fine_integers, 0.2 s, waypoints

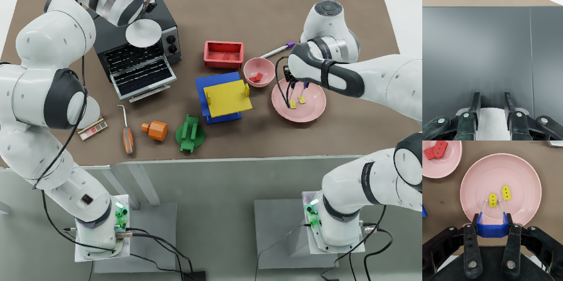R 368 -288 133, 0 0 -100, 2 -100 0, 44. L 615 265 204, 39 18 -90, 41 -91 0, 30. Camera -317 18 1165, 42 0 -91, -2 -100 -1
36799,-28786,13324,-31413,-264,-33,4380,61492,26466,20411,-29099,-6200,-6516,3022

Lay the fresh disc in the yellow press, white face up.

36793,-28784,13318,-31408,-275,-48,4375,61295,26555,20090,-29120,-6209,-6478,3025
